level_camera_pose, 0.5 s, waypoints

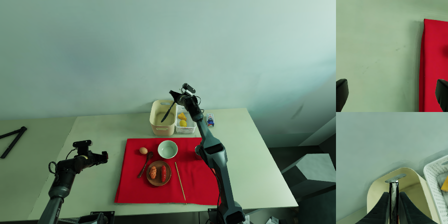R 38 650 694, -26 58 77, 76 62 -22, 10. L -393 703 329, -8 83 55, 99 0 14, 100. Camera 920, -3 75 66, 100 3 0
R510662424474558577576562478010 L402676332492583555599500514100

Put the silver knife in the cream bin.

R498676432478550584592539501000
